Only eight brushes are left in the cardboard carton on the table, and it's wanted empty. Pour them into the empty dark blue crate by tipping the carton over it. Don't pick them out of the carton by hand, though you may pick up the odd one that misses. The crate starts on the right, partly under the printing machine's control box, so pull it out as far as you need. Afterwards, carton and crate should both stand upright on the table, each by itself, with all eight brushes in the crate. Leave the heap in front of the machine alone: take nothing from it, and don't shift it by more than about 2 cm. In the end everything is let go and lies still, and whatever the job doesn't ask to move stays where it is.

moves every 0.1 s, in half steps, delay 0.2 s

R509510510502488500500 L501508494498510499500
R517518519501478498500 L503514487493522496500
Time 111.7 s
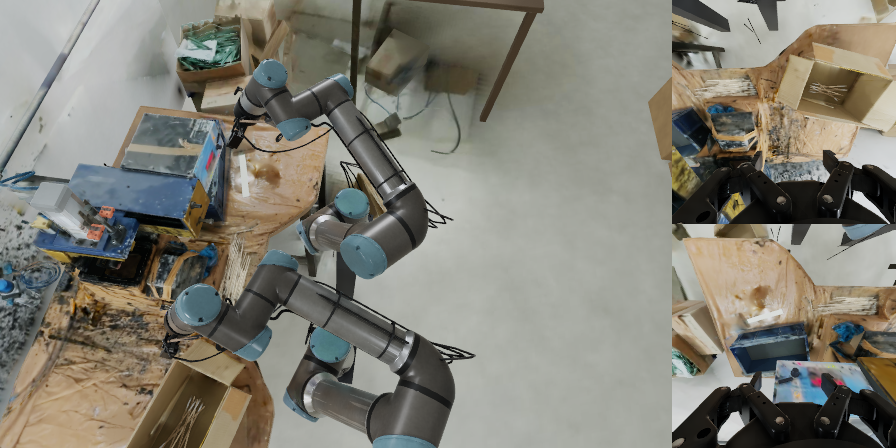C564 R416756452450586508486501401088 L394760308453588505484498401087

R530540540503454495494 L504528472488544493495
R540556556504434493494 L505542462483562490495
R543574568506418492490 L505552453478576487491
R541588577506406492490 L506558447476586485491
R529596579506400492489 L507560443476592485492
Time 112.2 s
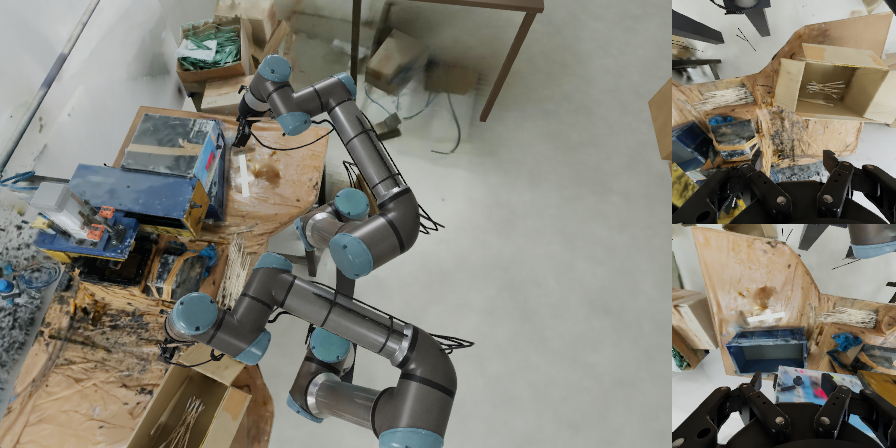C564 R419760456451587502502503400087 L394763305456589508469494405085

R519604580506396492492 L508562440475594483492
R502614576506394492490 L508562438475596483492
R487622575506394492492 L510562438475596483492
R463632570506394490489 L510562438475596483492
R444638565506394490492 L510562438475598483493
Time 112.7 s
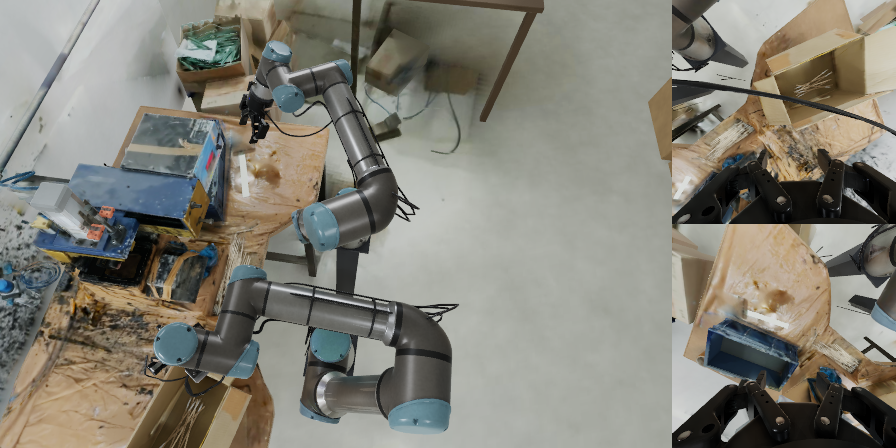C564 R422777469461590480556506417074 L395773296471595514426487434074

R414648560508394490490 L510562438475598483492
R392658555508394490492 L510562438475598483493
R365664547506398492490 L510562438475596483493
R347668541506402492493 L509562436473596484493
R337660531506412492492 L509562436473596484493
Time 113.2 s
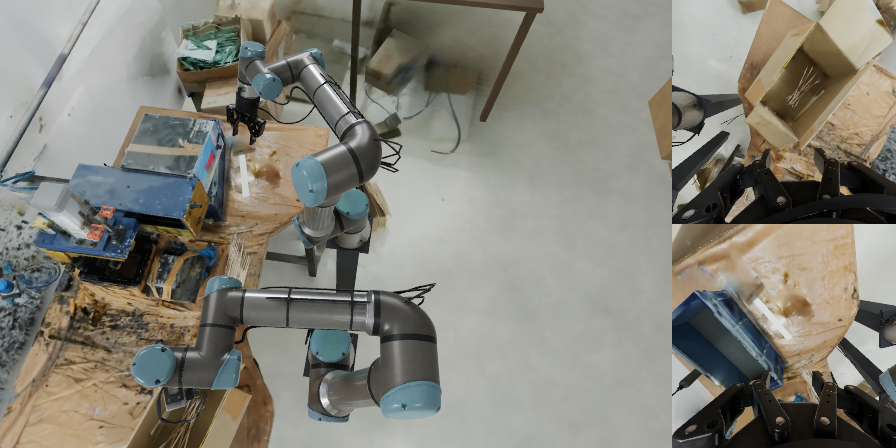C564 R411798478481592467591504459065 L397782287486598512403488481063

R331654524506420492494 L508560438473594484493
R351628515505436495495 L508552447478582487494
R373606510503450495500 L505544453483568488494
R413572504501468498500 L505532468487548491500
R445546503501480498500 L503522479492530494500
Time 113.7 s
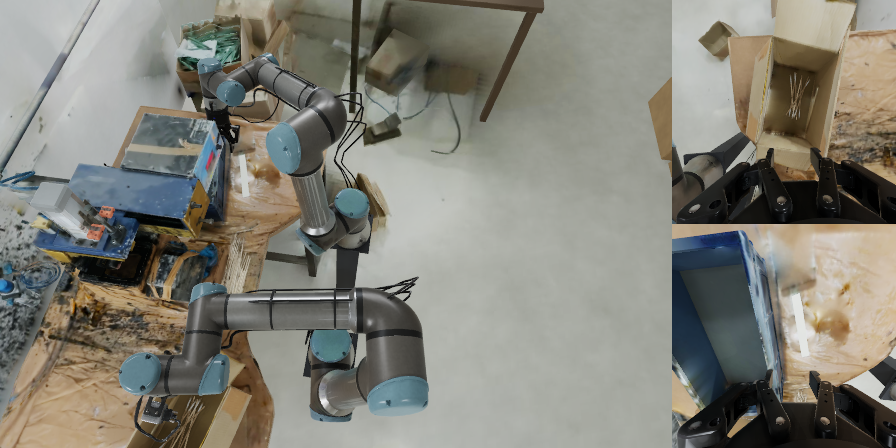C564 R388820482499594465600501500057 L398791278497600503404496528056

R469524501502490500500 L504512489495516495500
R485512499 L502508493498508499500
R492506500 L501504498
R496504501
hold
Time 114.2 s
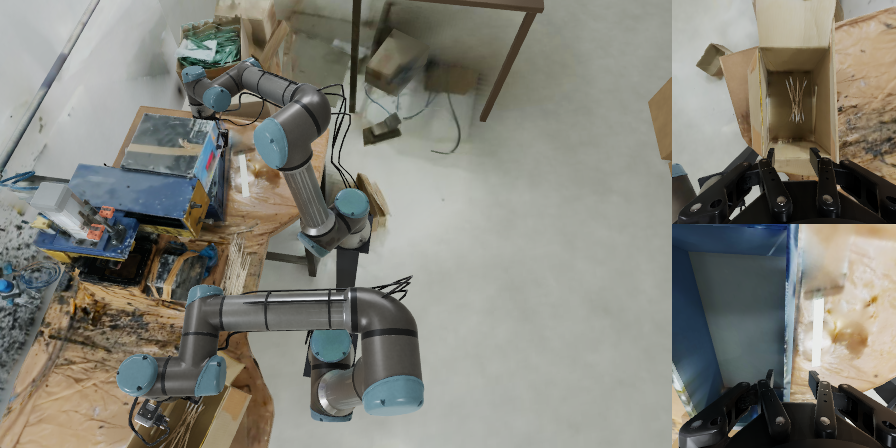C564 R381825483502594466600500508056 L398793276500600500408500540054

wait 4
L491520506
L484540510500498500500
L465560519
L451574526500496498500
L434564534
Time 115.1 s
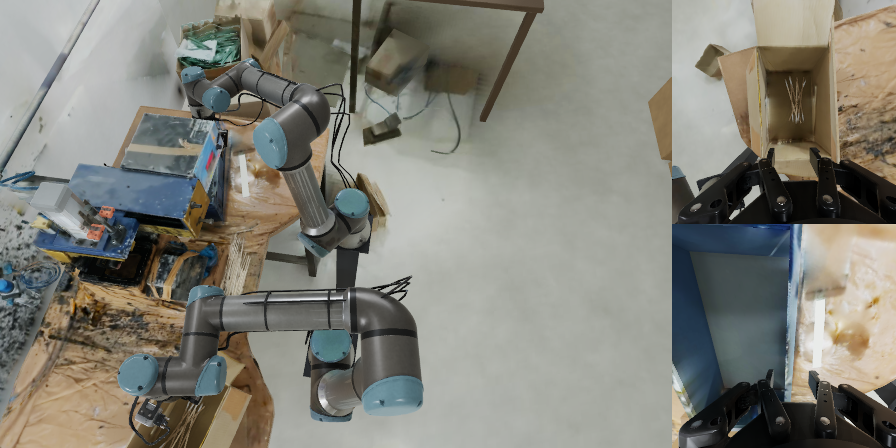C564 R381826483503594466600500508056 L397796276499600500409500540054

L423550537
L413532539
L409518540
L405510541
L403508542
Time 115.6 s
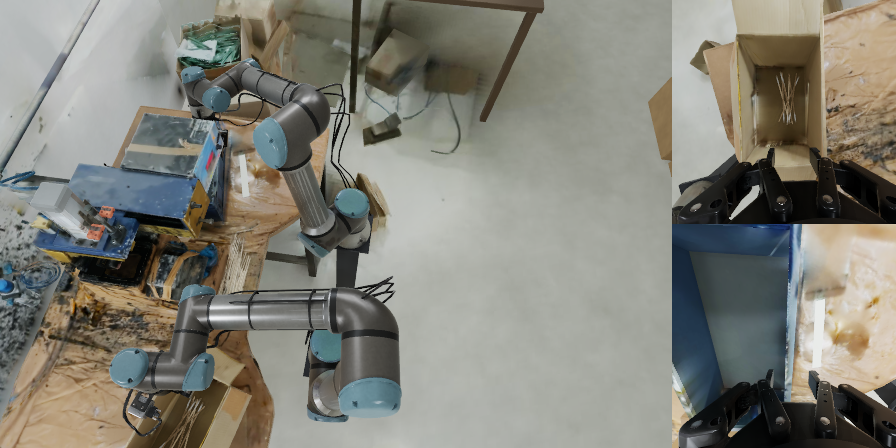C564 R381826483503594466600500508056 L387804281500600500408500539054

L412524537
L424542533
L446558523
L464570515
L479556507
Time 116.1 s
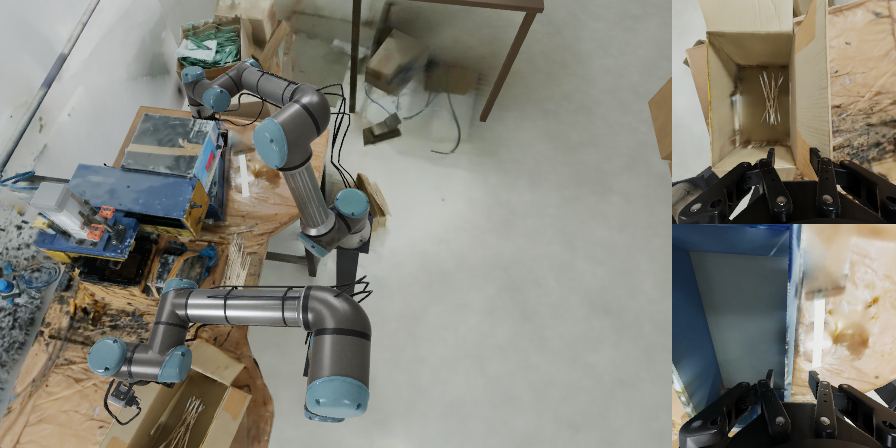C564 R381826483502594466600500508056 L374807287500600500408500539054

L491542504
L496526501
L498514500
L500508500
L500504500
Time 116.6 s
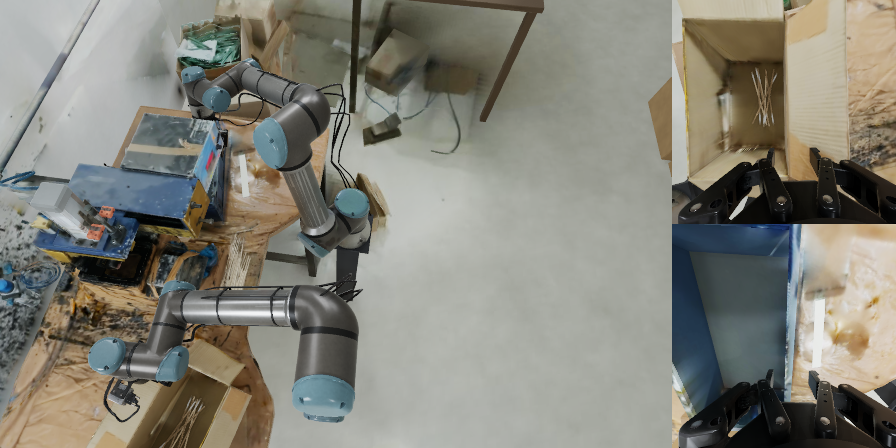C564 R381826483502594466600500508056 L371814288500600500408500539054

hold
hold
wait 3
R498518500500500500491 L504524499
R497534503500500500491 L506548499500504500500
R497552503500500498489 L506570499
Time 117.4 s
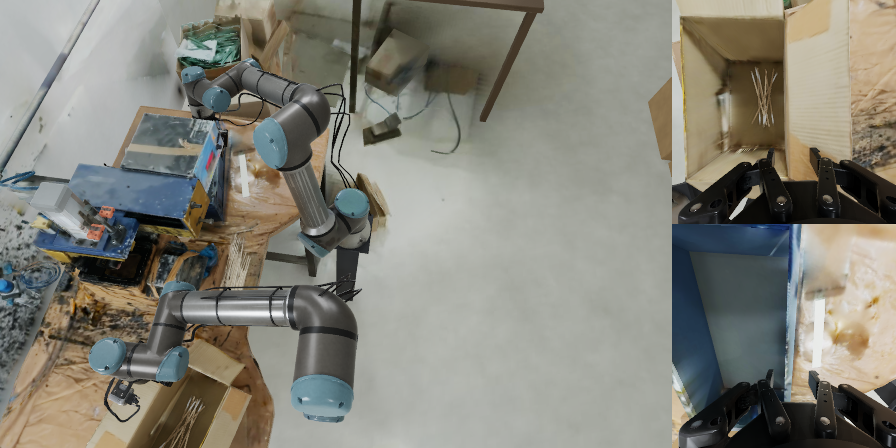C564 R381826483502594466600500508056 L371814288500600500408500539054

R496566501 L506582499
R498570500500500498493 L504586499
R500568498 L502586500
R500552498 L502564500
R500536498 L500544500
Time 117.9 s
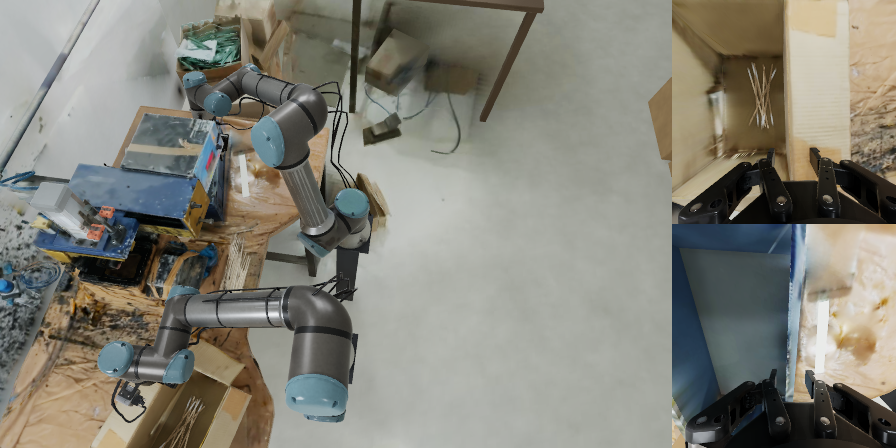C564 R381834483503594466600500508045 L372825288500600500409500540054

R500522498 L500524500
R500512500 L500512500
R500508500 L500506500
R500504500
hold
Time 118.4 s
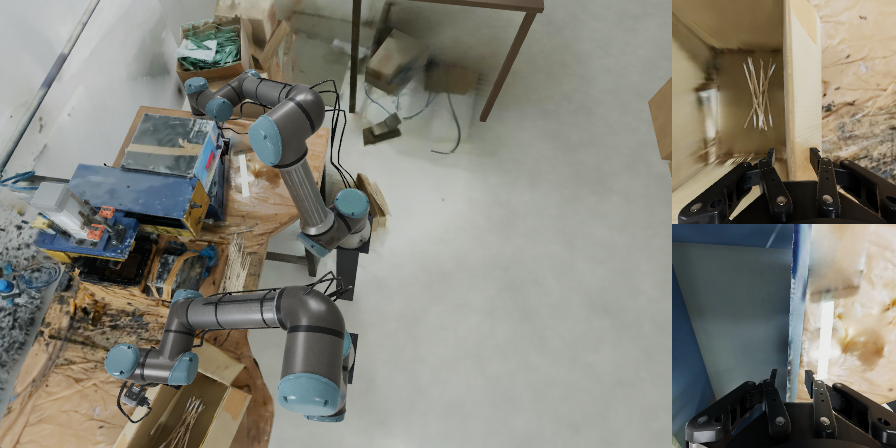C564 R381838483503594466600500508045 L372831288500600500409500541054

hold
hold
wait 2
R500498500500500500460 L500500500500500500460
R500498500500500500460 L500500500500500500460
R500498500500500500460 L500500500500500500460
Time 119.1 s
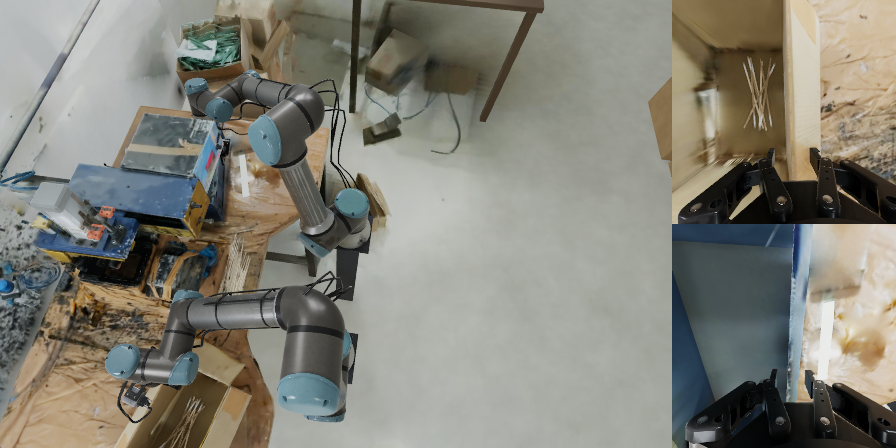C564 R381838483503594466600500508045 L372831288500600500409500541054

hold
R500498500500500500463 L500500500500500500460
R500498500500500500478 L500500500500500500475
R500500500500500502486 L500500500500500500485
R500500500500500502486 L500500500500500500485
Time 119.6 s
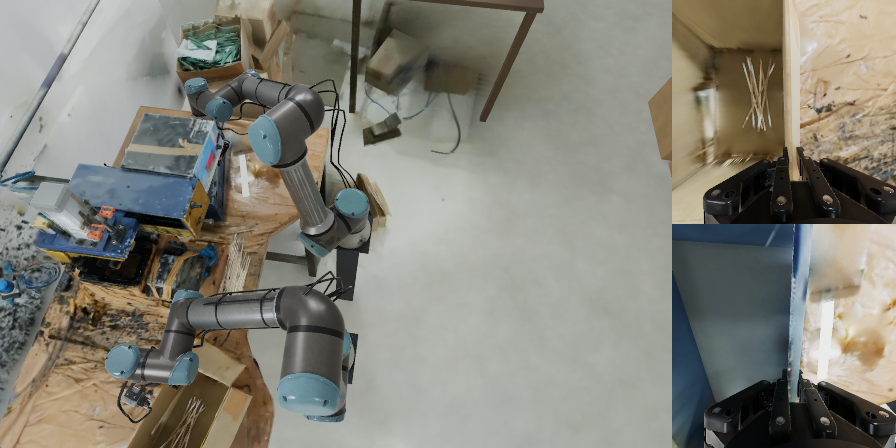C564 R381838483503594466600499508014 L372831288500600500409500541015

R500500500500500502486 L500500500500500500485
hold
hold
hold
hold
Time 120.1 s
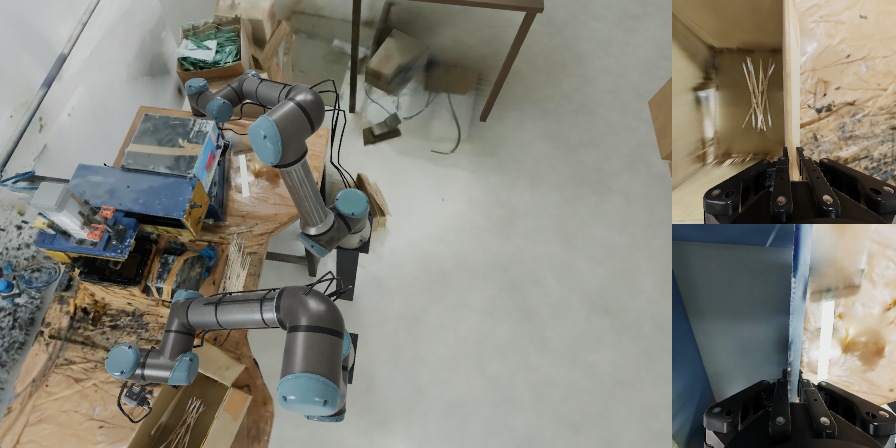C564 R381838483503594466600500508014 L372831288500600500409500541015

R510490498500508500490 L500478500
R521480493500514500490 L500458500
R543474482500532498490 L500438500
R563472471500548498490 L498424500
R581478460500564498490 L500438500
R594482453500576500490 L500456500
R597490450500584500490 L500472500
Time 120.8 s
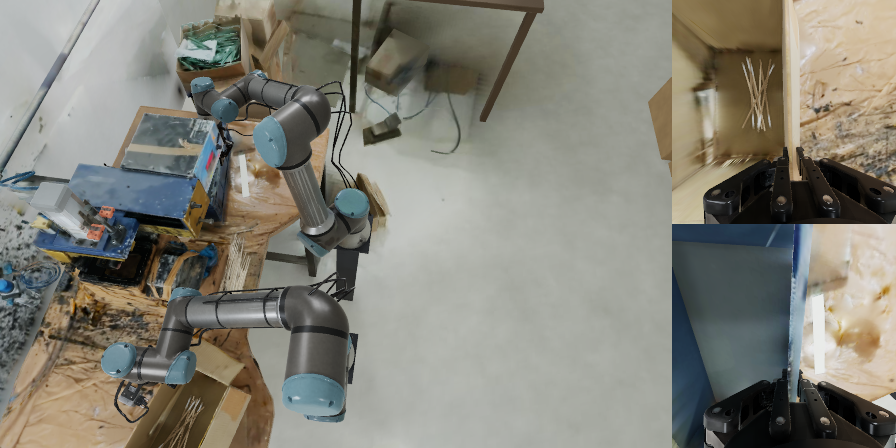C564 R386835481498594466600500494014 L372824288501600500409501541014

R597494452500588500490 L500484500
R591498460498592500490 L498490500
R585500467498592500490 L498494500
R577500479498594500490
R570500491500594500490
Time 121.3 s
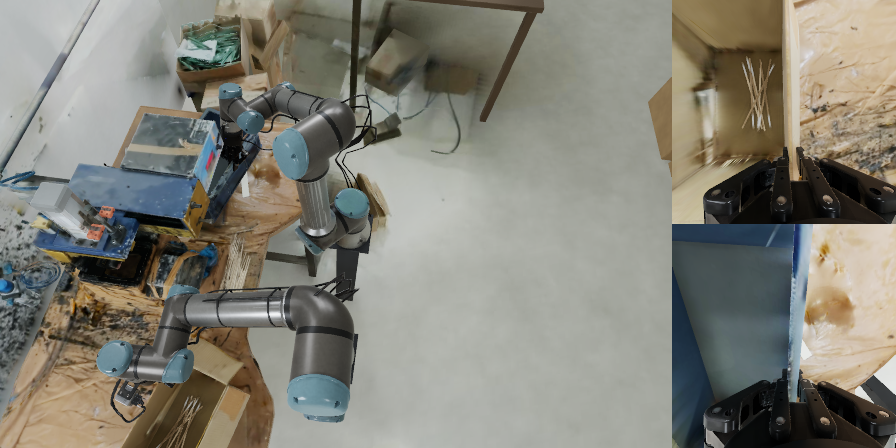C564 R400834474483594470588500452014 L372821288500600500409501541014

R563500507500594500490
R559500523500592500490
R552502537500592500490
R547504550500592500490
R539510552500582500490
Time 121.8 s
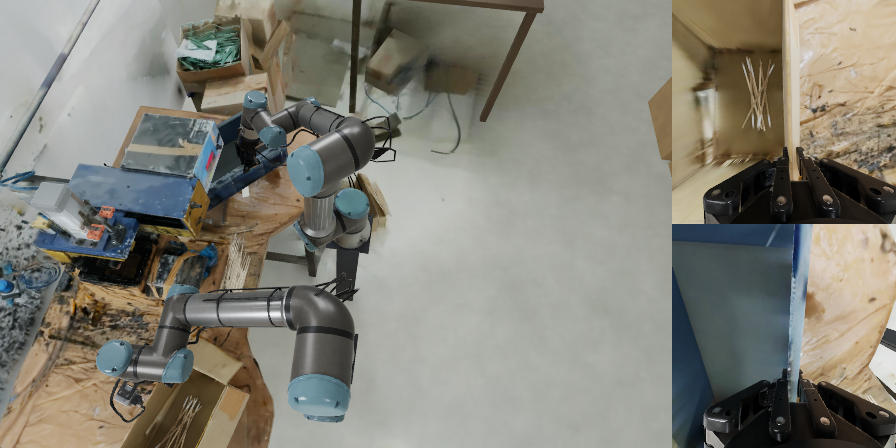C564 R410834474471594481555500416014 L372820288500600500409500541014

R533514554500574500490
R525518545500556500490
R519522537500544500490
R512518526500528500490
R508514515500518500490
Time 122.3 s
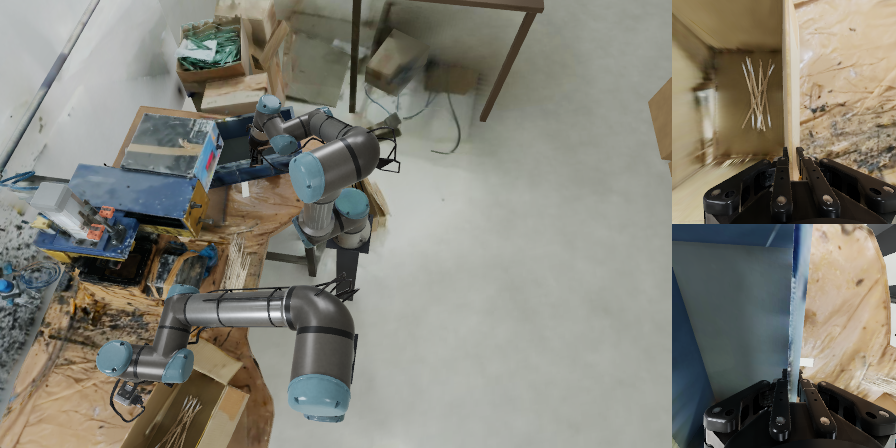C564 R415835482466594494520500402014 L372821288500600500409500541014

R506510509498510499490
R503506503
R502504501
hold
hold
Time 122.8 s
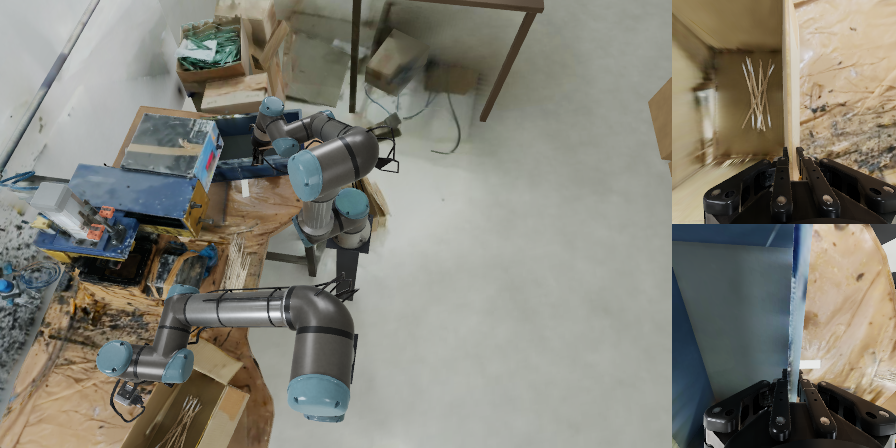C564 R416837484466594496512500401014 L372821288500600500409500541014

hold
hold
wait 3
R500500500502498501531
R500500500502500501531
R500498500502500501531
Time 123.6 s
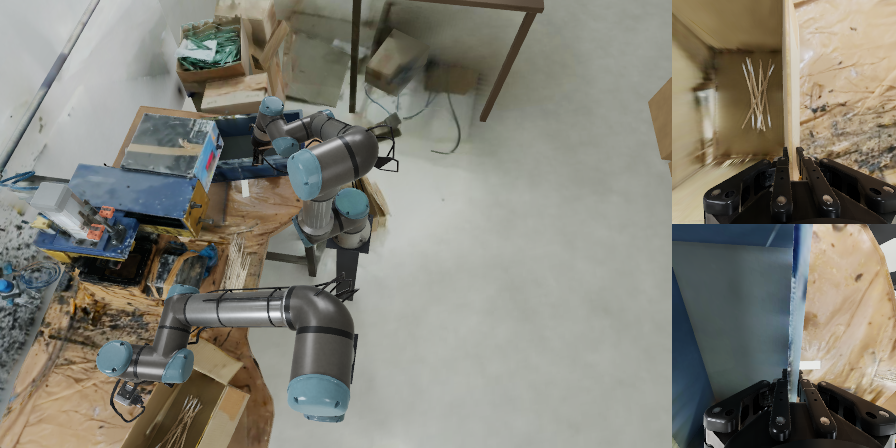C564 R417837484466594495512499401014 L372821288500600500409500541014

R500498500500500500531
R500472500500500500529
R501446498498500499513
R526406512498504500500
R550374527500510500500
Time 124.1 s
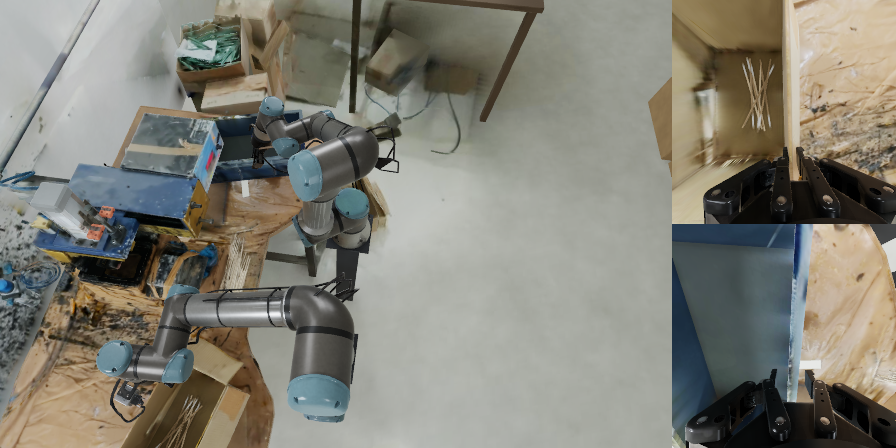C564 R417835484466594496512500401045 L372821288500600500409500541014

R599378552500518500500
R639390574500526500500
R674416590500532500500
R695436601500538500500
R707452607498540500500
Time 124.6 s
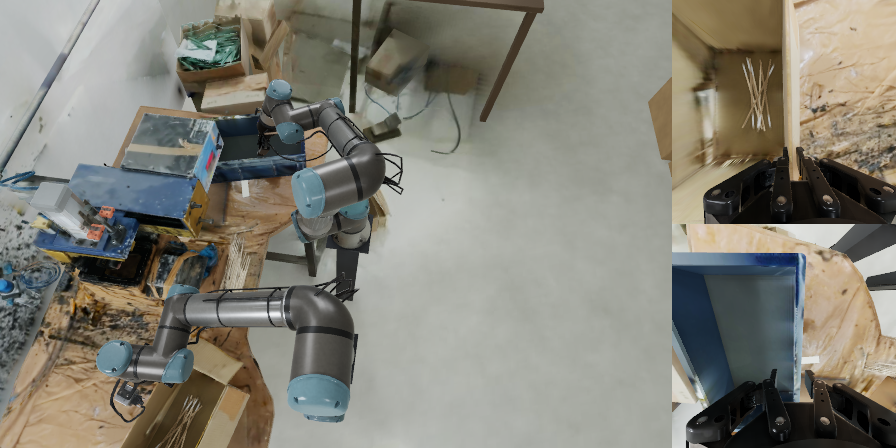C564 R429819491465594499504501400045 L372821288500600500409500541014

R713462609498540500500
R715470609498540500500
R717476608498540499500
R720480604498542499500 L511486512
R725484598498542499500 L520472524500504500490
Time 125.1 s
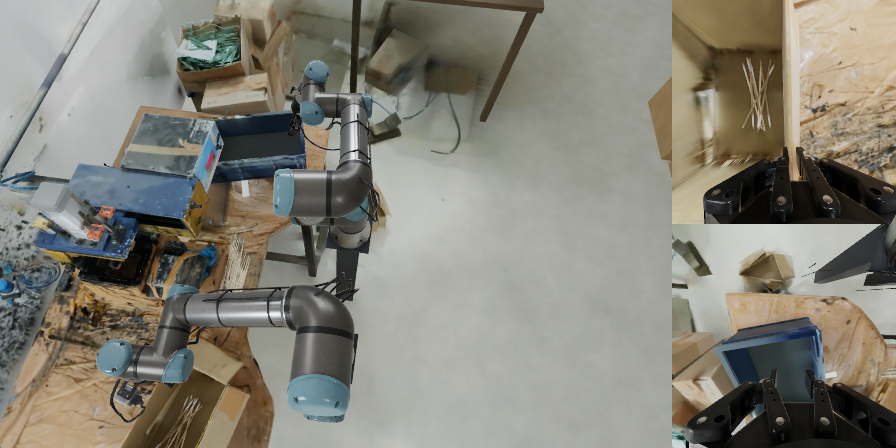C564 R460812508466594506484500401045 L372821288500600500409500541014

R731490587498544499500 L538442548500506498490
R734494576498544499500 L556420571500510498490
R741498560495544497500 L576392595499512496490
R743502545495544497500 L589370614500514498490
R745508528493544498500 L599356629500516498490
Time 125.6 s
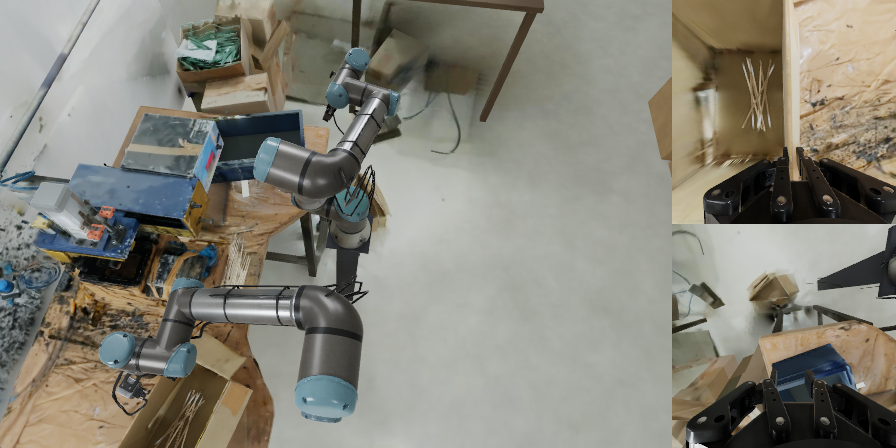C564 R494810522469594513462500407045 L377814294501600499410501543014

R746512513493544496500 L605348637500518498490
R746516495493544496500 L609344645500518498490
R746520480491544496500 L610344649500518498490
R744524464490542494500 L609346653500516500490
R743528450490542494500 L608348657500516502490
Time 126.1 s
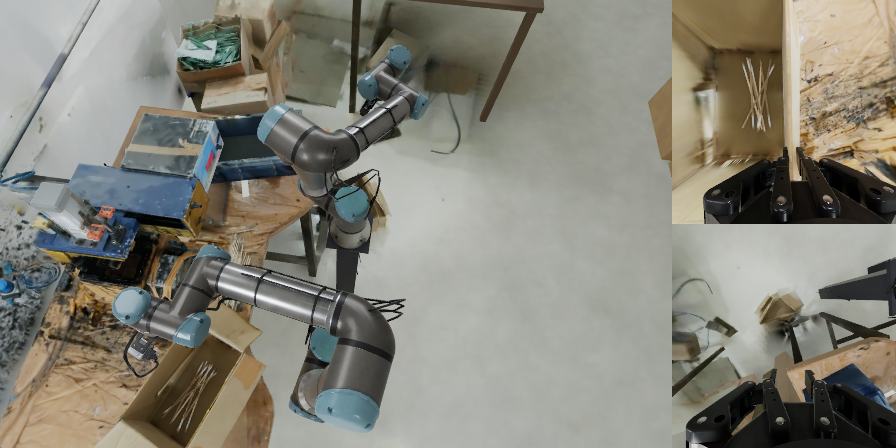C564 R530812525474595516442499418045 L391791315502600499414502551014

R738532437490540494500 L607354662503514503490
R735534425488540495500 L606358666503514505490
R730536414488540495500 L607362670506512507490
R726538405488538495500 L609366671506512509490
R724540397488538495500 L611370673509512510490
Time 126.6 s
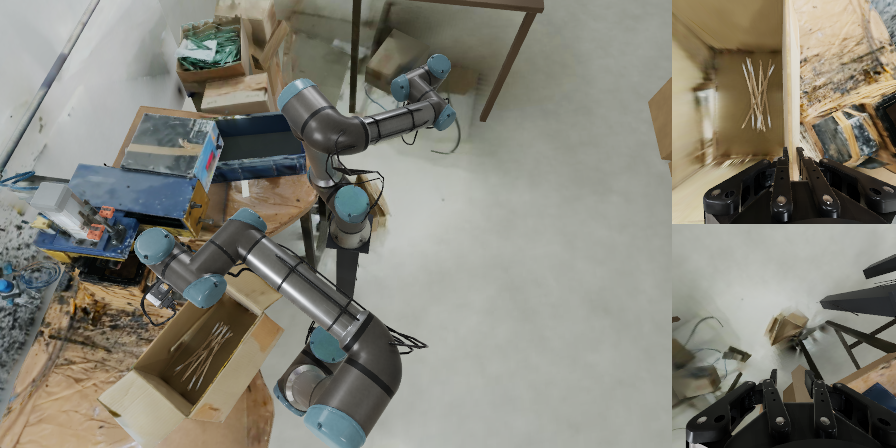C564 R566816517481597517426497433045 L407769339500600500418500557014

R721542392488538493500 L614374674509512512490
R720542388486536493500 L618378673512510516490
R717544386486536493500 L620382675512510516490
R717544386486536495500 L624386676514510517490
R717544386486536495500 L626388675515510519490
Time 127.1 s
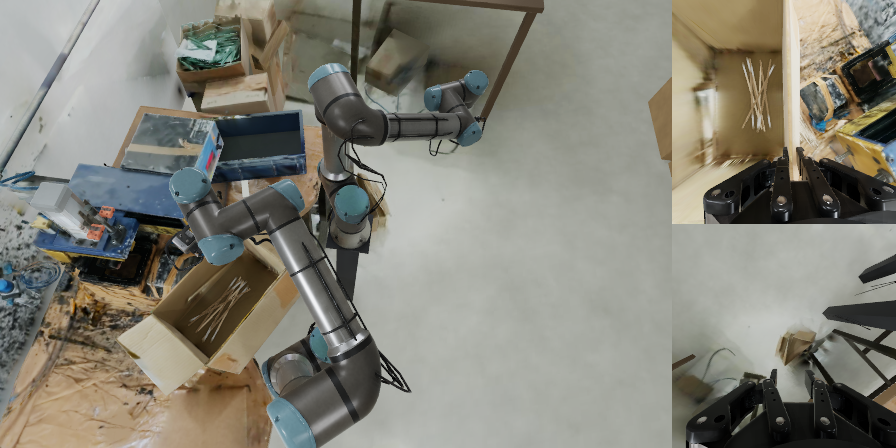C564 R599822502488598514414496448045 L423750366494600505422492562014

R717544386488538495500 L629392677517510519490
R717544384488538495500 L633394676517510521490
R717546384488538493500 L635396675520510522490
R717546384486538493500 L639398676520510522490
R717546384486538493500 L637400679522512524490
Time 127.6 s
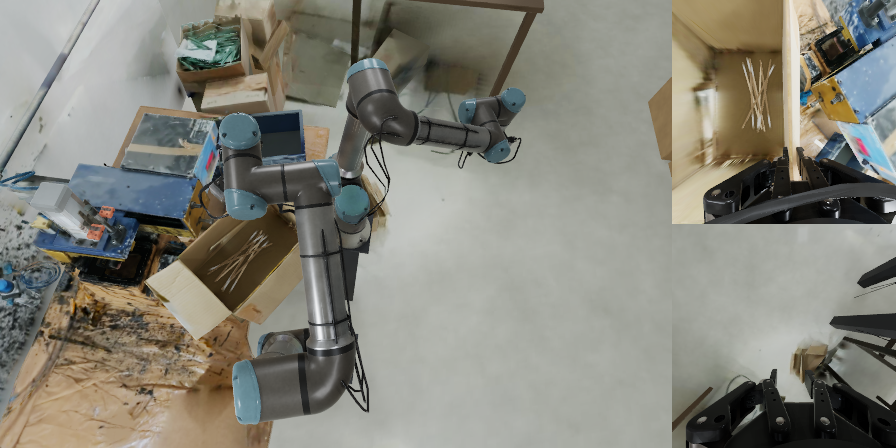C564 R632828486493599510406497466045 L442733392484598514427479565014

R717546386486536495500 L636402681524514523490
R712546388488536495500 L627404688524516525490
R708544390488536495500 L620404691526520525490
R677540406491530496500 L609404698529522526490
R648534421491526496500 L600406704531526526490
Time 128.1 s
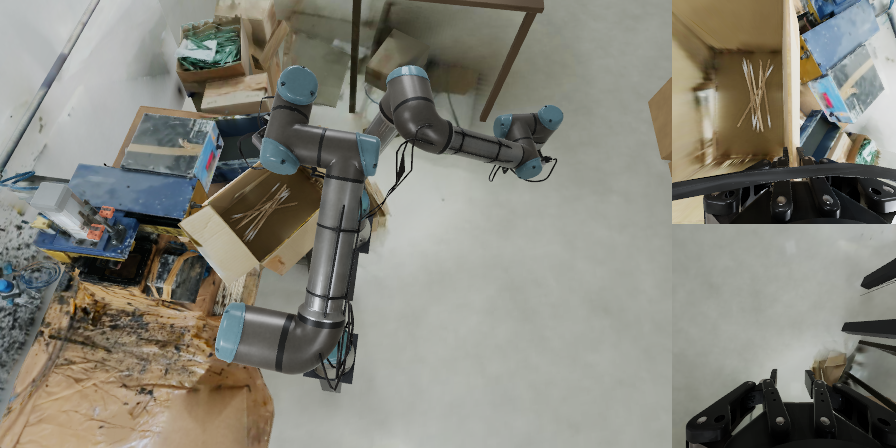C564 R664834469498600504401499484045 L461718419474593527435462566014

R598526446493518498500 L588408713533528527490
R560518465496512499500 L579412718533530527490
R532512480498506500500 L566416725537534526490
R514508490 L557422729537536526490
R507506494 L543430732541538525490
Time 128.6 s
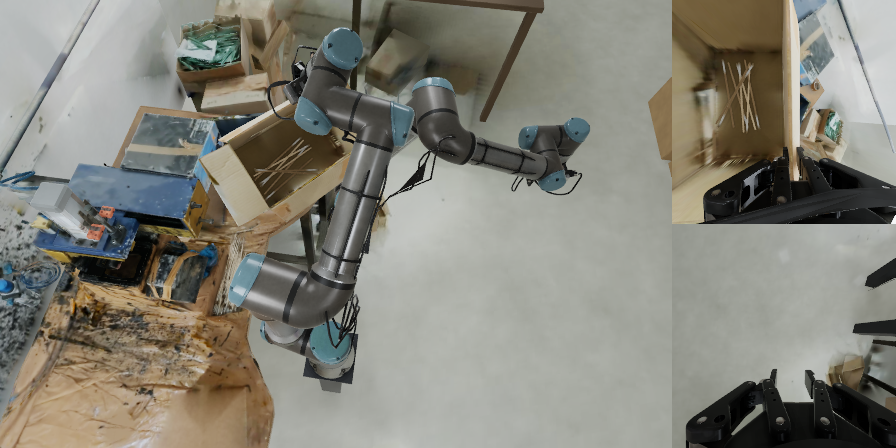C564 R682837460501600500400501494045 L474704450467583546451444566014

R501506498 L532438737543540525490
R500504498 L514454739547544526490
L499468743551546525490
L475494738555548522490
L456520735558548521490
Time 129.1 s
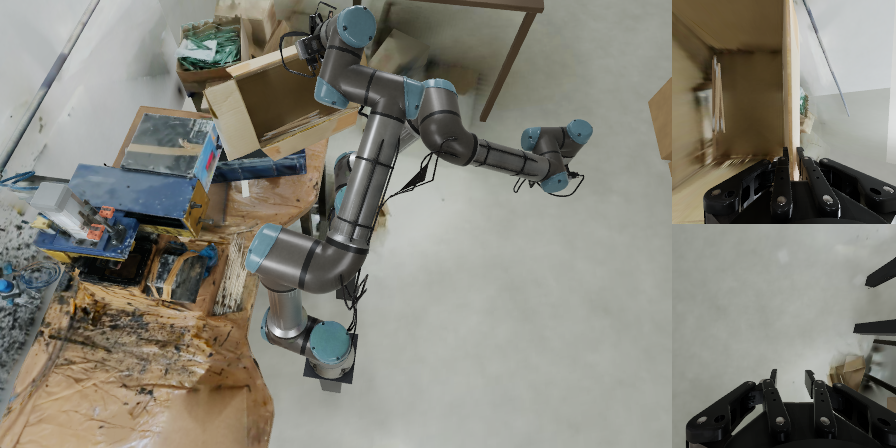C564 R683838459500600500400500495045 L480694486470565570473424559014

L430560712560546519490
L409592688562544518490
L391626647561538514490
L381652611559532513490
L385658571552524510490
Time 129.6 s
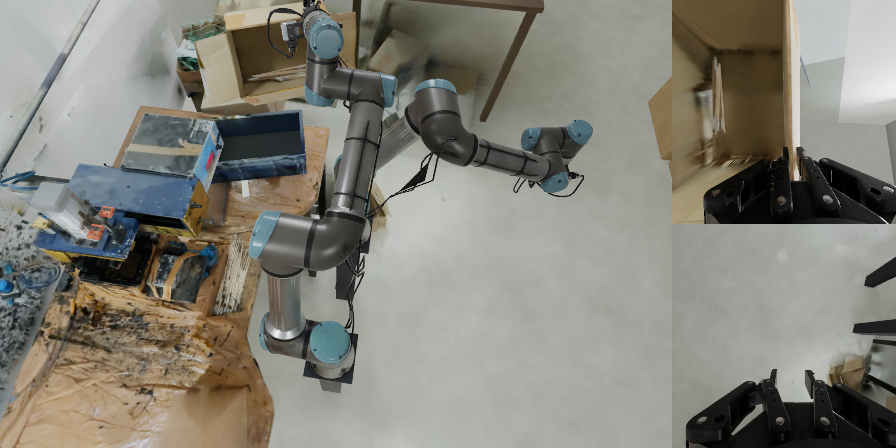C564 R683838459500600500400500495045 L472701519485538591492408538014

L393656542545518508490
L412632521536512506490
L430610509528508504490
L453576501519506502490
L471550501511504502490
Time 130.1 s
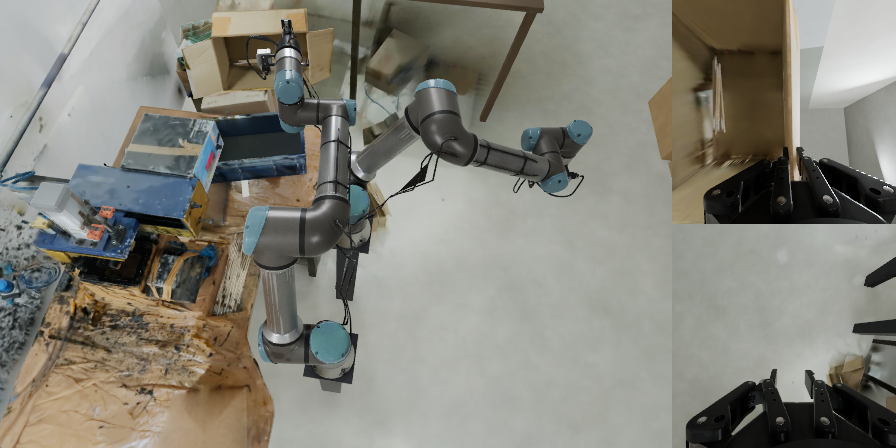C564 R683838459500600500400500495045 L457722528494514599499401514014

L484530500506502501490
L490518500
L494512501
L496510501
L498508500
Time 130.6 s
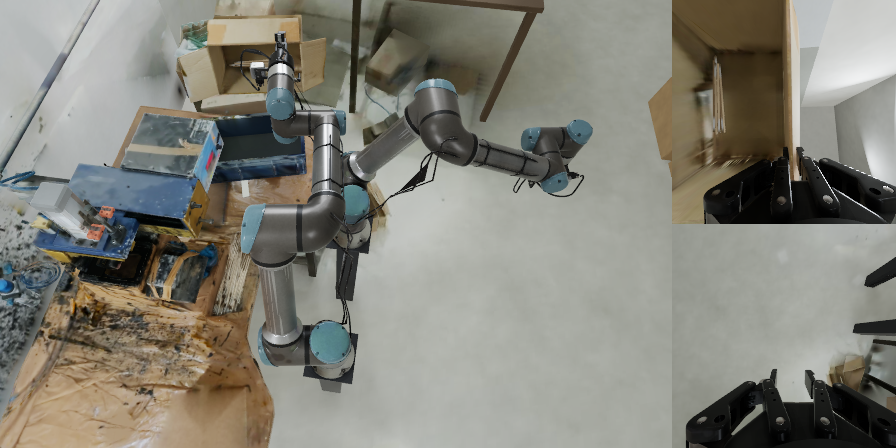C564 R683838459500600500400500495045 L453727528496509599500400509014

L498504500
L500502500
hold
hold
hold
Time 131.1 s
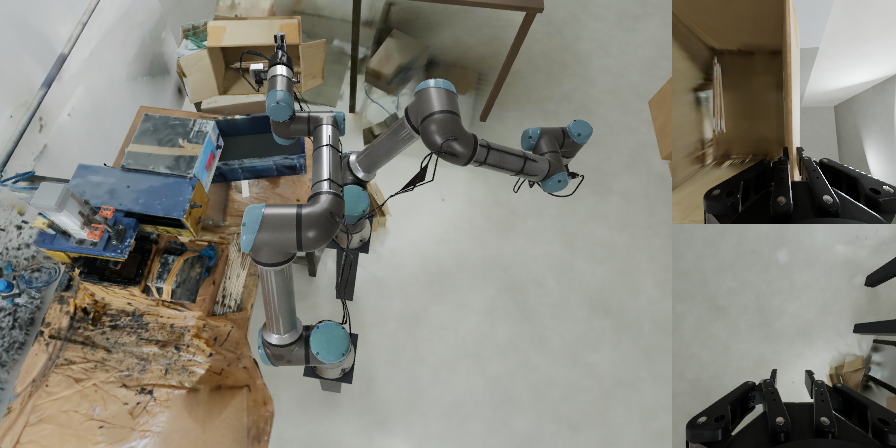C564 R683838459500600500400500495045 L453729528496509599500400509014

L492514500504500499490
L483530498508502500490
L463560490516502500490
L447588486523504501490
L431620469531504501490
L418646458539504501490
L422650442546504501490
L428648433548504501490
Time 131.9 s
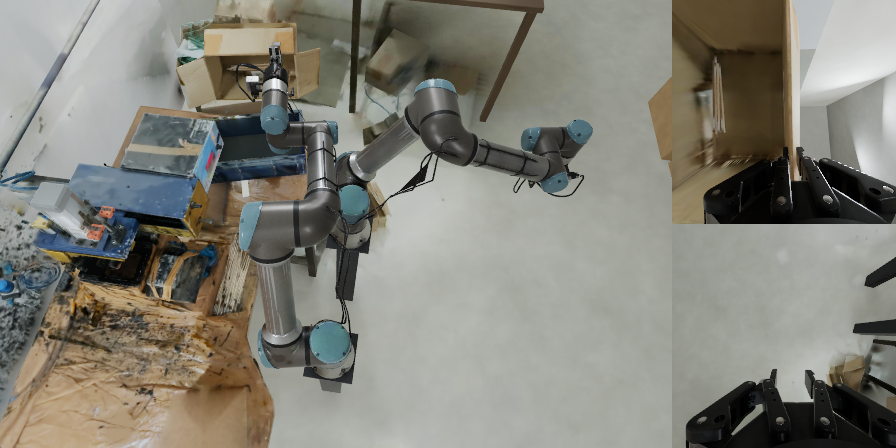C564 R683838459500600500400500495045 L446740526497498600500400498014

L446630429548504501490
L460612427546502501490
L474592426544502502490
L485576428543500500490
L493560428541500500490
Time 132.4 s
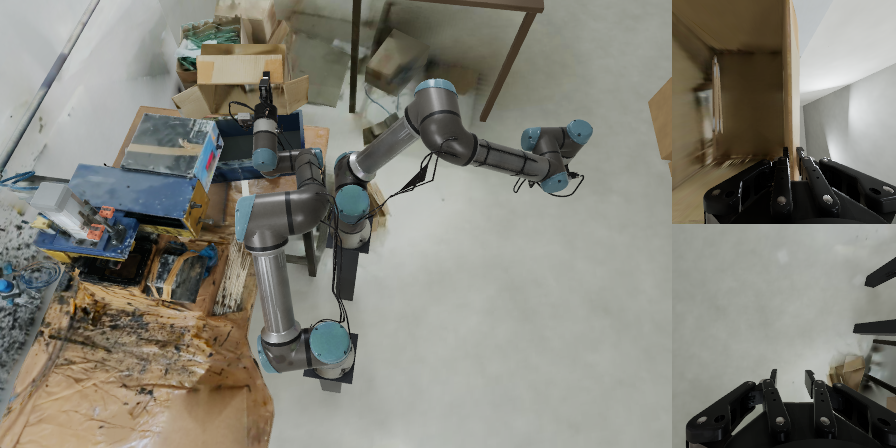C564 R683838459500600500400500495045 L437760517499475597500403475014

L497548427541500500490
L499536428541500500490
L499526428541500500490
L500516430541500500490
L500508432541500500490
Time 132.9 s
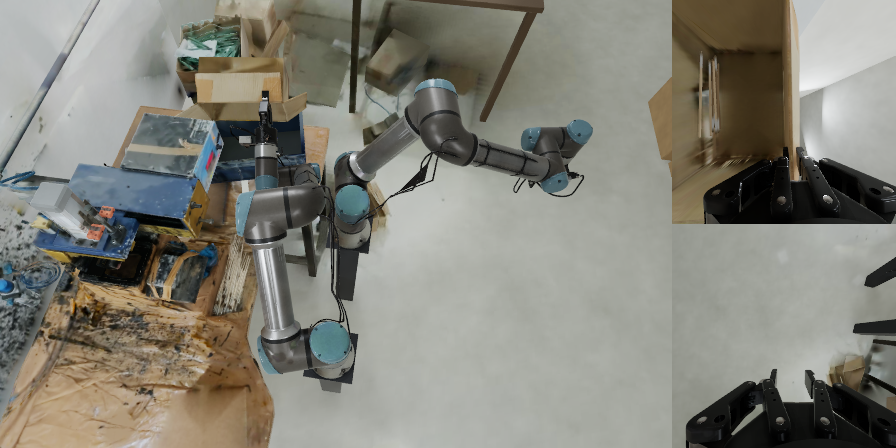C564 R683838459500600500400500495045 L436768506499455589500411455014

L498502433541500500490
L499498434541500500490
L500494438539500501490
L499490445537500499490
L500492459527500500490
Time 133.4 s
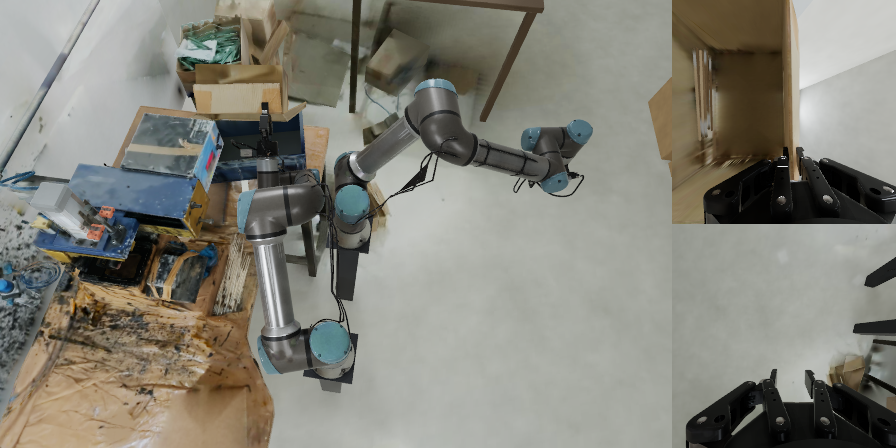C564 R683838459500600500400500495045 L436769496499437578501422437014

L500494473518500500490
L501496485510500500490
L500498492
hold
hold
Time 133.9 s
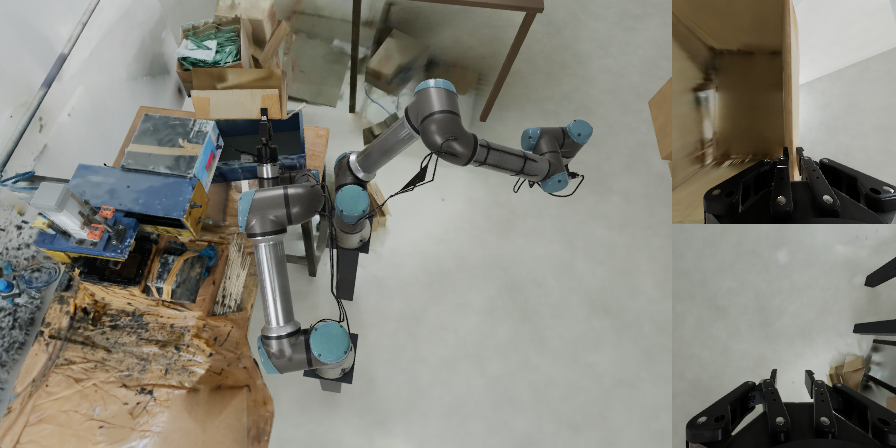C564 R683838459500600500400500495045 L436768491499429570501430429014

hold
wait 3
L499504515492500500490
L500508527482500500490
L499510556465500500490
L500508576449500500490
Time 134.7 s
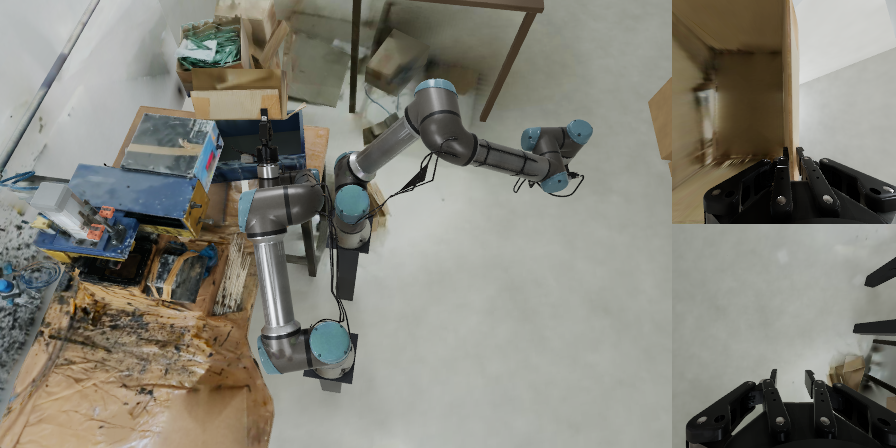C564 R683838459500600500400500495045 L436769492499429571500429429014

L500488605434500499490
L500472628420500501490
L509428640414500500490
L520392643409500499490
L543354628416500500490
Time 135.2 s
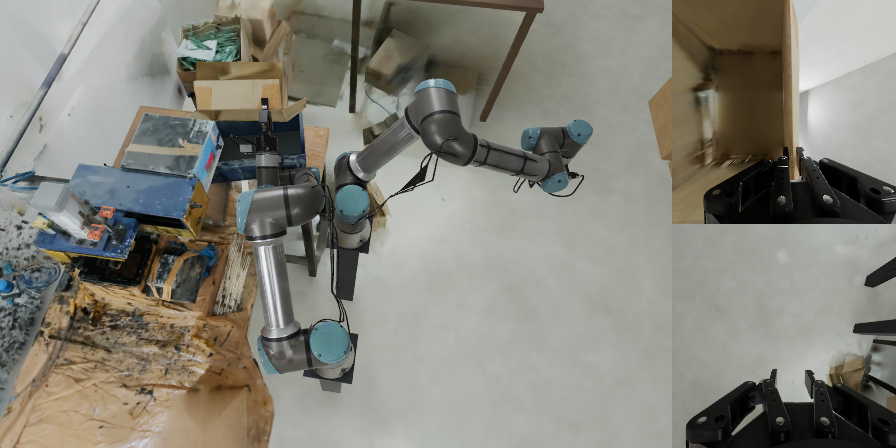C564 R683838459500600500400500495045 L436768507499455589500411455014

L565328608421498498490
L586308582432496500490
L601298562438494498490
L614292537442492499490
L622288518446490499490
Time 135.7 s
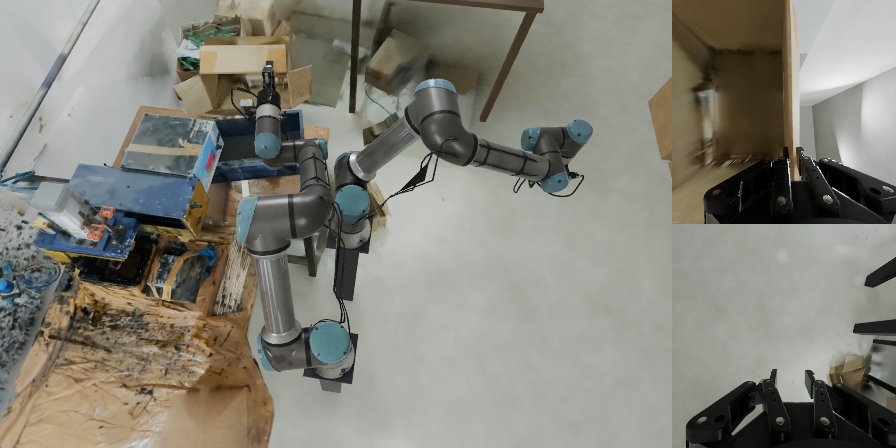C564 R683838459500600500400500495045 L444745526498495600500400495014

L625290491446488499490
L628292469446484497490
L627304430443478495490
L624316398441472494490
L611348352440464492490
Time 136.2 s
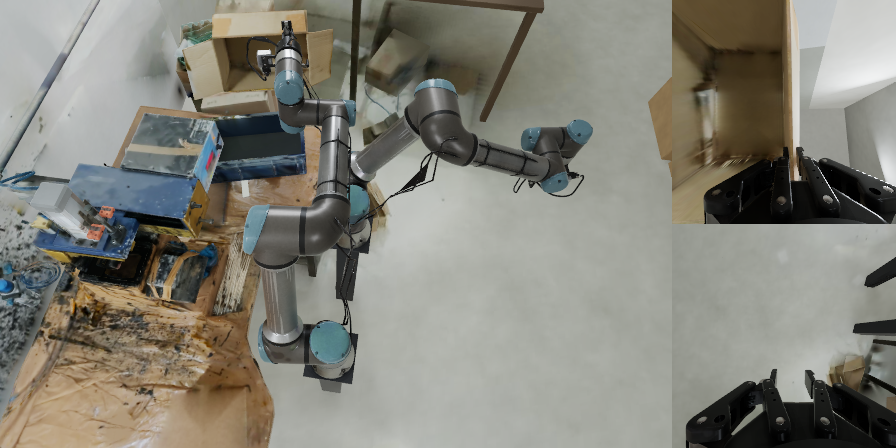C564 R683838459500600500400500495045 L463715528492524597497403524014

L598376316438458490490
L572416285439454486490
L552448263441450485490
L527482253444450482490
L509508247448452482490
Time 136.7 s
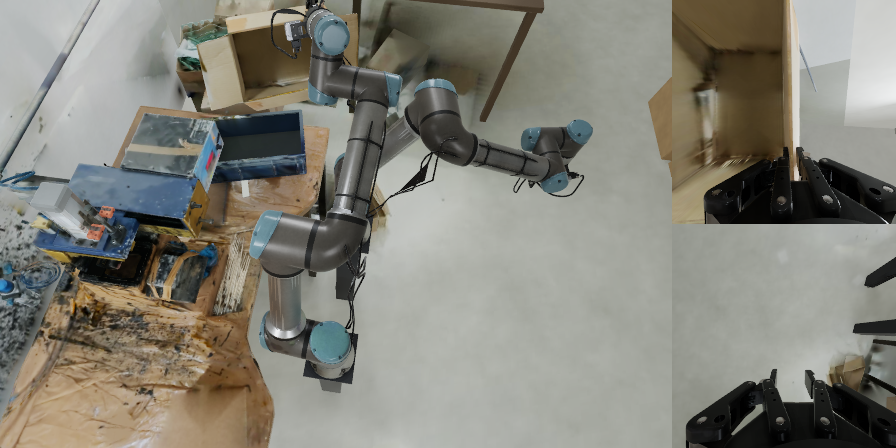C564 R683838459500600500400500495045 L478696504476554581483416552014

L489530248452454481490
L475546249456456478490
L459560253458458477490
L448572257459460475490
L437582264461464474490
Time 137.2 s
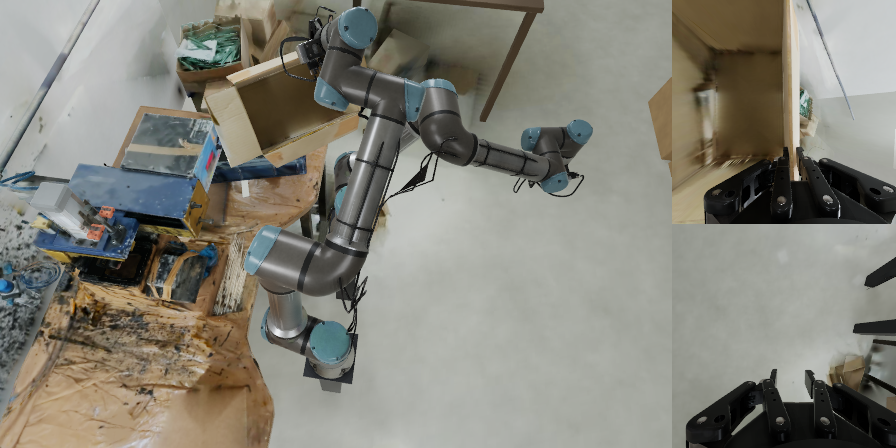C564 R683838459500600500400500495045 L479699468467575557461434565014

L430588268463466474490
L417592275465468473490
L409596281467472473490
L396598288469474474490
L387600295471478474490
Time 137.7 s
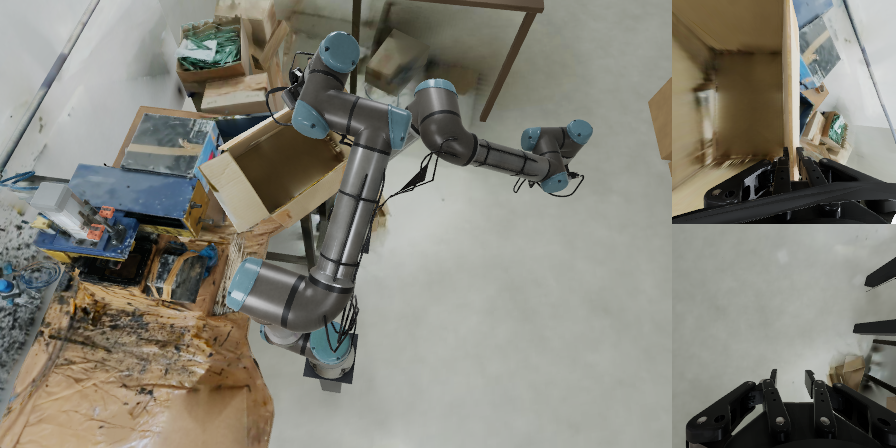C564 R683838459500600500400500495045 L469712434470589535442454567014

L379600303473482474490
L372602309476484475490
L368604311477486475490
L369604313480488476490
L371606315482488476490
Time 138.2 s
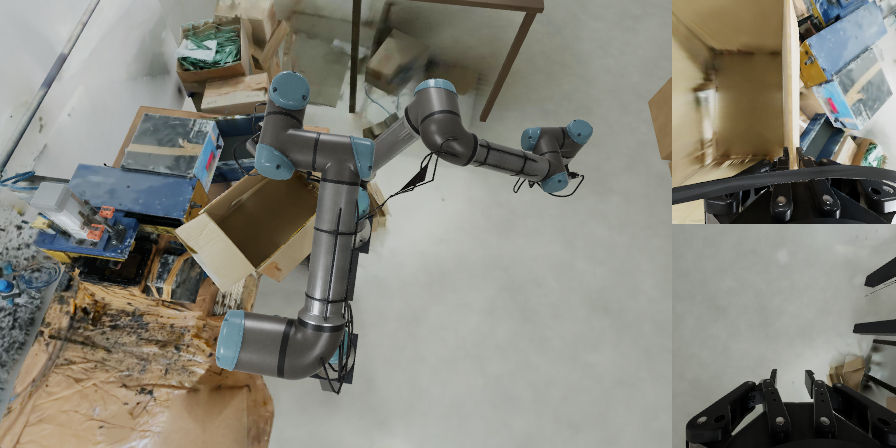C564 R683838459500600500400500495045 L451727405479596519430472566014

L373608314482490478490
L375610314483490479490
L377612313485490479490
L381616313485490481490
L385618314488490482490
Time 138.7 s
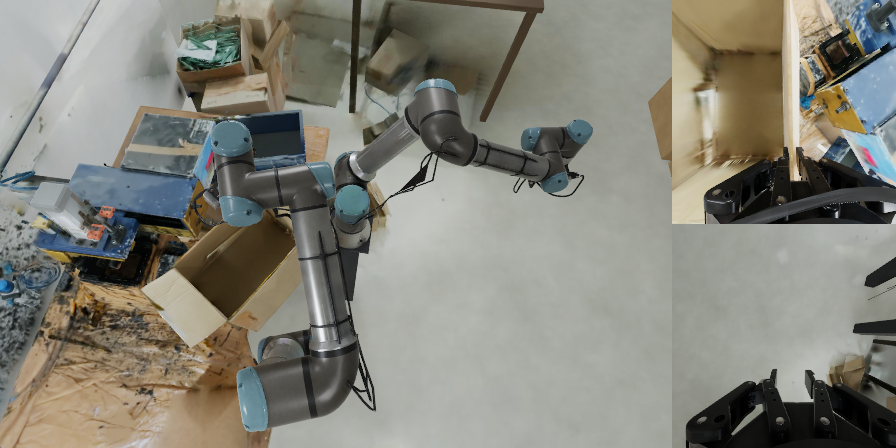C564 R683838459500600500400500495045 L431743377490599508424487564014

L389624313490490484490
L392626314490488486490
L396632315493488487490
L400634314493488489490
L403640318494486491490
